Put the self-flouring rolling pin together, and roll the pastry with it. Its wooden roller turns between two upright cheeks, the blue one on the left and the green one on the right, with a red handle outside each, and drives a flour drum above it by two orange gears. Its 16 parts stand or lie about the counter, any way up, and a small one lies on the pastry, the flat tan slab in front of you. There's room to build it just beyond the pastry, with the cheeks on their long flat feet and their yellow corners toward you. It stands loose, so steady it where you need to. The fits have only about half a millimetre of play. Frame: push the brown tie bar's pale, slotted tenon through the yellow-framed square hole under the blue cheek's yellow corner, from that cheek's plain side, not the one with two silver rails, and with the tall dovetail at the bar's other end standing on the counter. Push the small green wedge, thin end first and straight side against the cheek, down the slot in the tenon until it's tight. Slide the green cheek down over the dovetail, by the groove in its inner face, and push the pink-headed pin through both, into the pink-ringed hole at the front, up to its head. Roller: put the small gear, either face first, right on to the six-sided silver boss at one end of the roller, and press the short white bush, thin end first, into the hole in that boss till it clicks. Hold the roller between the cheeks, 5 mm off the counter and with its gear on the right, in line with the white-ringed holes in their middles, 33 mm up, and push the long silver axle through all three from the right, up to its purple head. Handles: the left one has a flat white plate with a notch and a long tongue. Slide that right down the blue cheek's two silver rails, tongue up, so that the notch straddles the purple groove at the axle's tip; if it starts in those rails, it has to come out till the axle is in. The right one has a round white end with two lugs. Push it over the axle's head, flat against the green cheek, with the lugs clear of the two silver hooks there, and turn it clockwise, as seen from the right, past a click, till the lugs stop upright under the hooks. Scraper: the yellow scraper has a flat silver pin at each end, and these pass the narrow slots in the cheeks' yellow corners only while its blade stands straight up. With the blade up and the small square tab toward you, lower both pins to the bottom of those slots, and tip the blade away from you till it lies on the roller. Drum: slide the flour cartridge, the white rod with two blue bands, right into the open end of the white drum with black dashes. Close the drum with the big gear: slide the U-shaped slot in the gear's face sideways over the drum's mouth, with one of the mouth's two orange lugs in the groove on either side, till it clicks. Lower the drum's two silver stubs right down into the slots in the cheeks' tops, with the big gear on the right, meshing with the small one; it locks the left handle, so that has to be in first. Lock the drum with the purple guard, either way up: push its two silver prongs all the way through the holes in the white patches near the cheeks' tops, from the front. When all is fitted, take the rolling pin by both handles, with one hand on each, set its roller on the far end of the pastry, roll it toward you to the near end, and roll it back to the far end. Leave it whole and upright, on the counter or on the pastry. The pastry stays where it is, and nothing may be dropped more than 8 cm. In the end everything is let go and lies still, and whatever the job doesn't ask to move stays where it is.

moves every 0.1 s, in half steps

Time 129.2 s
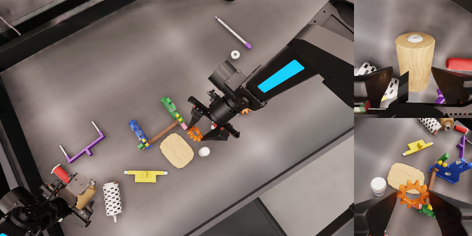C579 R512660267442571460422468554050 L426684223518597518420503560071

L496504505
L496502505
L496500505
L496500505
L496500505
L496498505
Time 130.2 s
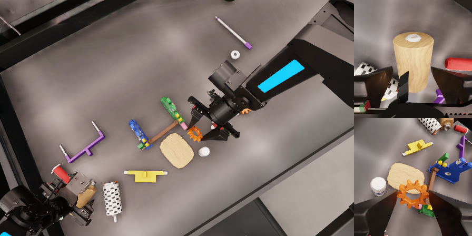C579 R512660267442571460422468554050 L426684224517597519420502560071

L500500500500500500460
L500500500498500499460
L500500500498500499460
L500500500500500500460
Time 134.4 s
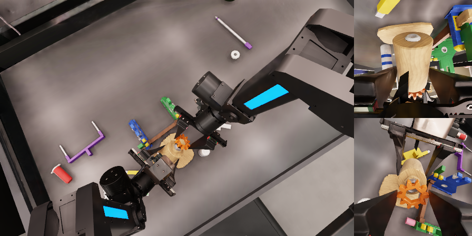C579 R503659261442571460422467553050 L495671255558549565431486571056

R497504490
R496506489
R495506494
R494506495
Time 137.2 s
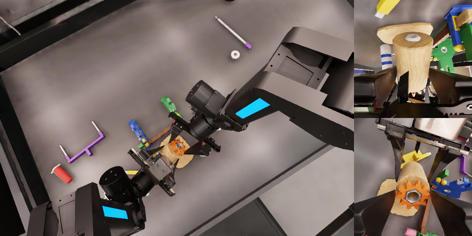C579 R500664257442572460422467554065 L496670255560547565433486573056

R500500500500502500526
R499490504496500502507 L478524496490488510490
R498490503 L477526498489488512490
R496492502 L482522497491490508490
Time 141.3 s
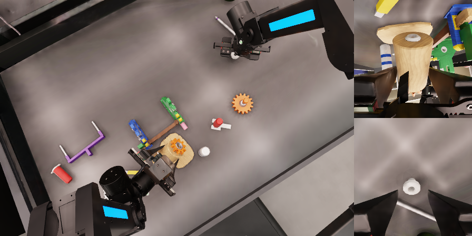C579 R551682339503597525401500513048 L495671255557549565431486571056

R502526507
R502516507
R502510504
R502504501
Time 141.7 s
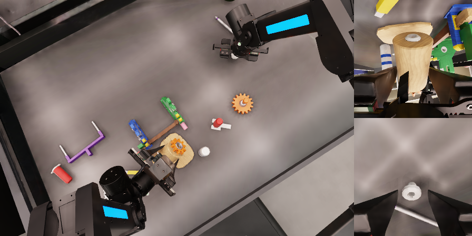C579 R551685340503597525401500513048 L495671255557549565431486571056

hold
hold
hold
R502500501500498500460
R502500501500498500460
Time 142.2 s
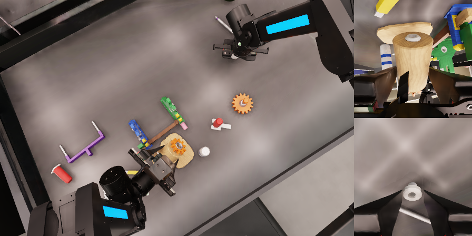C579 R551685340503597525401500513033 L495671255557549565431486571056

R502500501500500500468
R500500500500500500472
R500500500500500500472
R500500500500500500472
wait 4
R500492500
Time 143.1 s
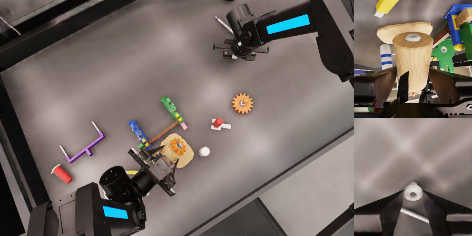C579 R552685340503597525401500513030 L495671255557549565431486571056

R500484500
R489468494500494503490
R480456493501490506490
R449460478499470514490
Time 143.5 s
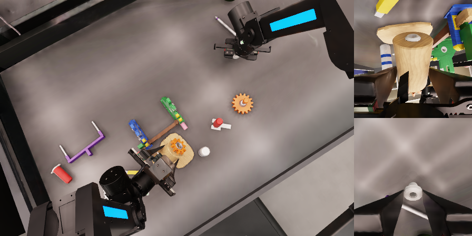C579 R551681338502597524401499511030 L495671255557549565431486571056

R426472458496454519490
R404482432496434529490
R391486415498422533490
R390480406501416538490
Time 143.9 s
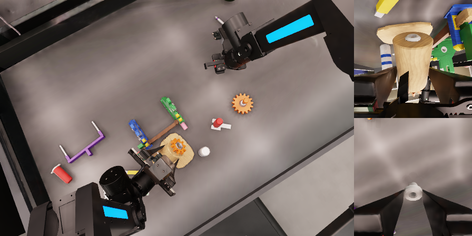C579 R535678323476596515407481469030 L495671255557549565431486571056

R395472403505416541490
R406462401511418543490
R411456392514418545490
R422446387516418549490
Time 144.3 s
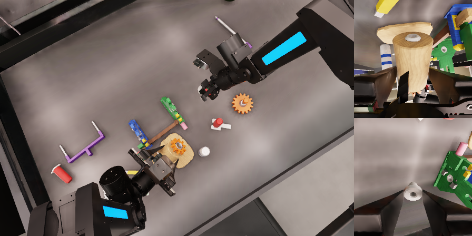C579 R522674305452587500435464433030 L495671255557549565431486571056

R428440385518420550490
R441434382518422553490
R450428376520422554490
R463430381520430554490
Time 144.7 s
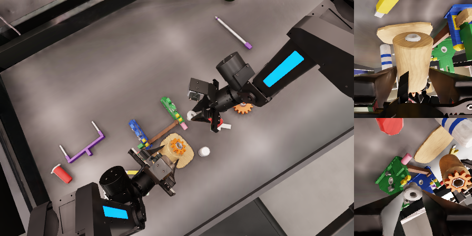C579 R511663279431568475493460409030 L495671255557549565431486571056

R470432386520436554490
R474452411515452543490
R474468434511466536490
R479488462506484519490
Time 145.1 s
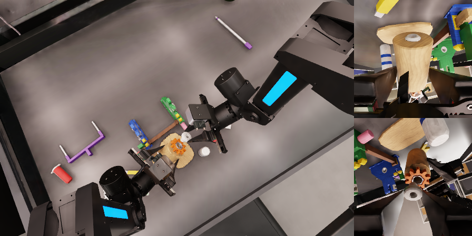C579 R507657265425554461526470408030 L495671255557549565431486571056

R485502477500494507490
R491500488
R496496495
R498494496
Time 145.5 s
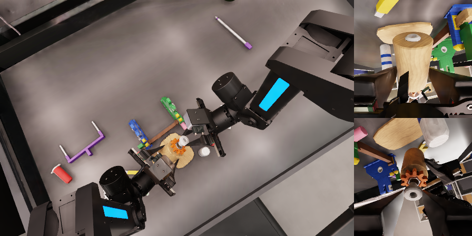C579 R506658263425553460528471408030 L495671255557549565431486571056

R498496496
R498496496
R498496496
R500496497
R500496497
R500496497
R500496497
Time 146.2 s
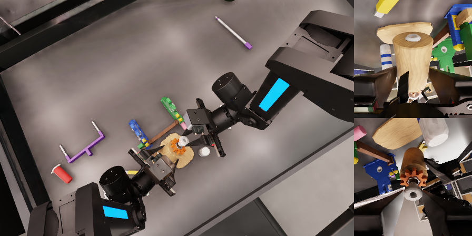C579 R506658263425552460528471409030 L495671255557549565431486571056

hold
hold
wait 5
R503502500506496502490
R503504500510494503490
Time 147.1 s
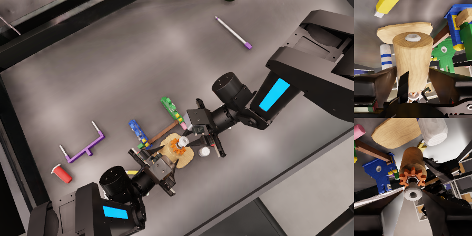C579 R506657262425552460530472409030 L495671255557549565431486571056

R503504500512494504490
R503504502512494504490
R502504504509496502490
R500502503506498499490
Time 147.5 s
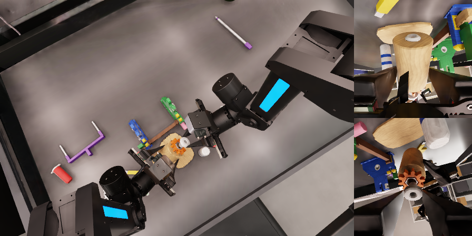C579 R506658262425552459533476409030 L495671255557549565431486571056

R499502504
R499502504
R501504506
R500504503
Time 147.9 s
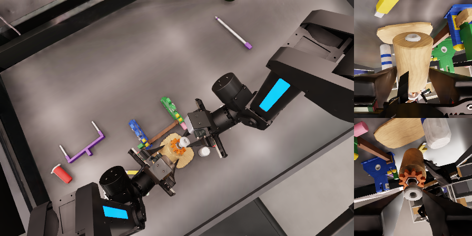C579 R506658262425553460533477409030 L495671255557549565431486571056

hold
hold
hold
R498502499502500501490
R498504499503498502490
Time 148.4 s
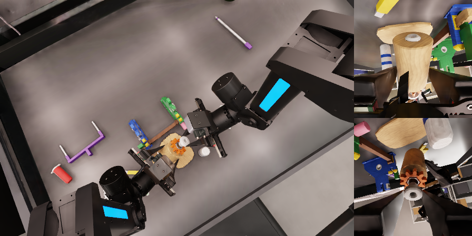C579 R506658262425553460533478408030 L495671255557549565431486571056

R495506496
R495508494
R493508492
R495508494
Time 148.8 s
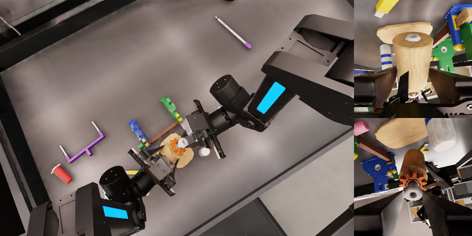C579 R505659262425553460535480408030 L495671255557550565431486571056

R494508495
R494510495
R490512493
R490512493
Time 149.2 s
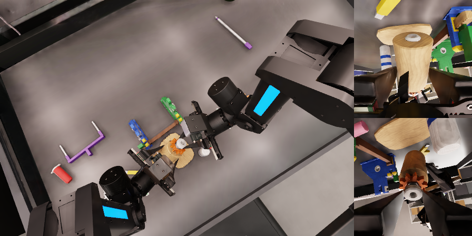C579 R503661261425553460535480408030 L494671255557550565431486571056

R492512491 L504498501
R492510491 L504496501
R492508491 L503496502
R493508492 L502498501
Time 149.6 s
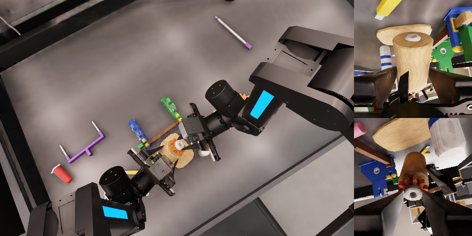C579 R502662260425553461534480408030 L494672255556551565431486571056

R495506496 L504496501
R496504495 L504494501
R498502496 L506494502
R498502496 L507494500
R498504496 L507494500
R498504496 L506494502
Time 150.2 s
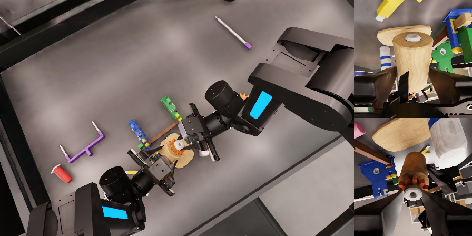C579 R502663260425553460534480408030 L494672255556551565430486570056

R498502496 L506494502
R498502496 L506494502
R498502496 L506494502
L506494502
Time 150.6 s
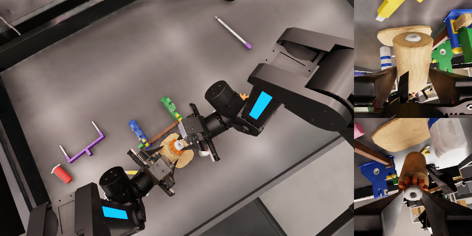C579 R502663260425553460534479408030 L494672254556551565430486570056

L506494502
L506494502
L506494502
L506494502
L506494502
L506494502
R500500500 L504494501
R502498501 L506494502
R503496502 L506494502
R508492503 L504494501
R506492505 L504496501
R505492506
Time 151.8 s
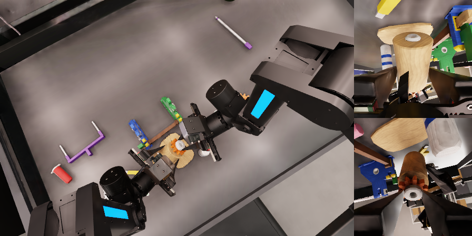C579 R503662260425553460534478408030 L495671255557550565431486571056

R504496505
R502496504
R501498506 L496502499
R501498506 L496502499
R501498506 L496502499
R501498506 L496502499
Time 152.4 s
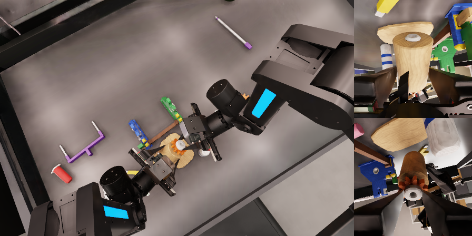C579 R503662260425553460534479408029 L495671255558549565431486571056

R502498504 L496502499
L496502499
L496504499
L496504499
L496504499
L496504499
L497504498
R500500500500500500514 L496504499
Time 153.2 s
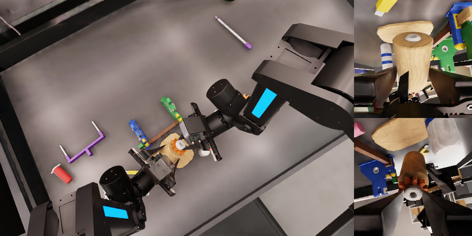C579 R503661260425553460534479408030 L495671255558549565432486572056

R500500500500500500513 L496504499
R500500500500500500510 L496504499
R500498497 L494504501
R500498497 L494504501
R501498496 L496504502
R509492502 L496504502
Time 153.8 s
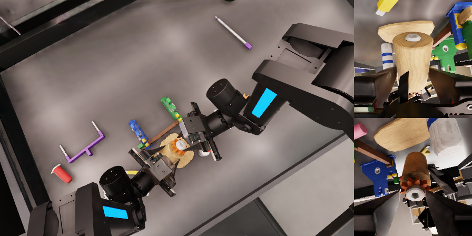C579 R503661261425554461534480408041 L495670255559548565432487572056

R518486506 L496504502
R522482514 L496504499
R524482515 L497506500
R516488509 L498504499
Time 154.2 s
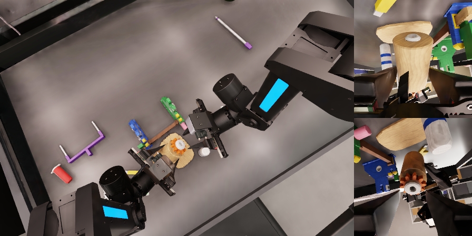C579 R507659263425554460534479408041 L494671255558549565431486571056

R506494502
hold
hold
R499496502
R499496502
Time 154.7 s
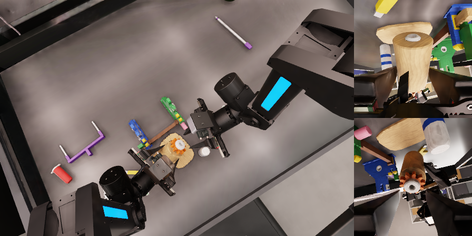C579 R508658263425553460534479408041 L494671255557549565431486571056

hold
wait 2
R499496522505506496500
R499490542509512494500
R501478583519522484500
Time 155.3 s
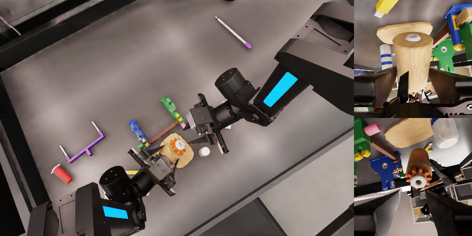C579 R507656268425556465530482406041 L494671255557549565431486571056

R505470611522530477500
R518456630527536470500 L499490502
R534450632527540467500 L499480502
R549442626528540466500 L496456505
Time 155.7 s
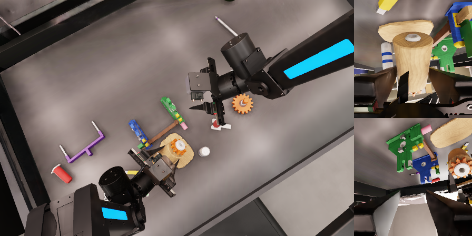C579 R509647288429570489509494401041 L495670254558550565431487571056

R560438621525538466500 L497438508
R572432611523538465500 L492438521498498506490
R581426602523538465500 L487446530493498510490
R589420588523538465500 L478460551482498514490
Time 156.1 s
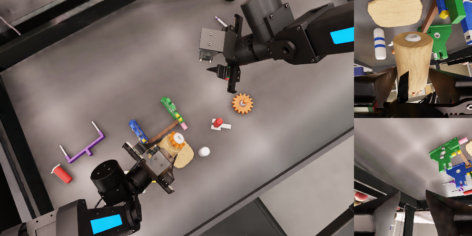C579 R521632310446582517486512402041 L493658258555553565431486571056

R597418581522538467500 L471472563474496518490
R599420565518536469500 L470474567468496526490
R597422554517532470500 L472472561463498530490
R574440535512524477500 L474484553459500535490
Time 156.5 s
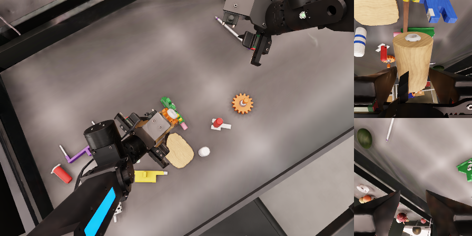C579 R540614323470587539468530410041 L487651274543573553432488572056

R554458525507518483500 L472498544456502540490
R528480513504510491500 L477522528455506541490
R511490508504506495500 L479540515455508541490
R502496507 L484548495462506531490
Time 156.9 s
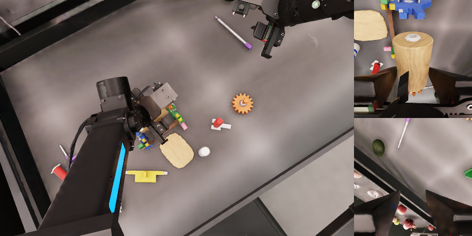C579 R545611325477588542466533412041 L484654282523592531438490578056

R501496506 L487542490472506524490
R501496506 L490532493486504512490
R501496506 L494524495494502505490
R499496504 L494512498
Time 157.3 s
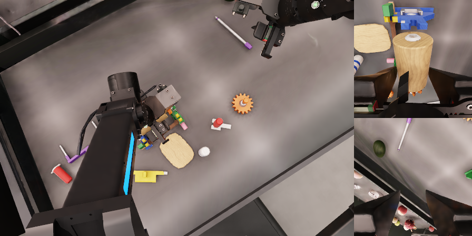C579 R545611325478588543466534412041 L483659281517596522440493580056

R499496504 L494504501
R499496504 L493500502
R499498504 L493500502
L494502501
